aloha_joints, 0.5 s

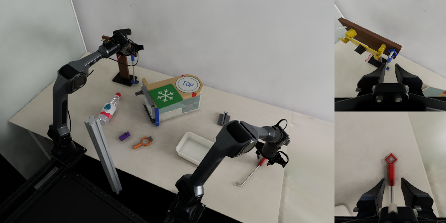R joints -39 119 -79 6 48 -19, 332 -550 37, 12 -4 -99, -39 -92 -1, 40. L joints -10 115 -111 30 58 -55, 528 240 267, 65 26 -72, 46 -88 10, 25. Camera -352 -370 993, 60 27 -75, 41 -91 0
[-0.170, 2.008, -1.942, 0.521, 1.020, -0.952, 0.25, -0.679, 2.075, -1.378, 0.098, 0.838, -0.336, 0.40]

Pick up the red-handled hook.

[-0.170, 2.008, -1.942, 0.521, 1.020, -0.952, 0.25, -0.672, 2.117, -1.365, 0.104, 0.786, -0.346, 0.40]
